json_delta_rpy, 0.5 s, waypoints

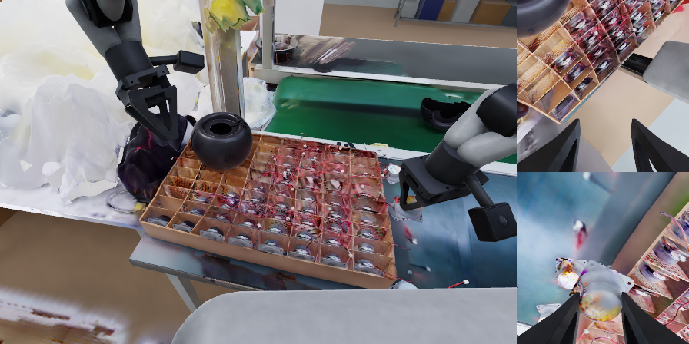R 330 -210 100, 10 3 -99, -25 97 1, 33. L 397 208 205, -41 -36 -84, -63 -55 55, 41. Base. Camera 62 60 459, 70 0 -72, -1 -100 -1

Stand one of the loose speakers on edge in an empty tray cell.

{"right": {"position": {"x": 5.9, "y": 25.4, "z": 18.4}, "rotation": {"roll": 0.6, "pitch": -3.3, "yaw": 0.8}, "grip": 0.25}, "left": {"position": {"x": -0.1, "y": -0.1, "z": 0.0}, "rotation": {"roll": 0.0, "pitch": 0.0, "yaw": 0.1}, "grip": 0.47}}
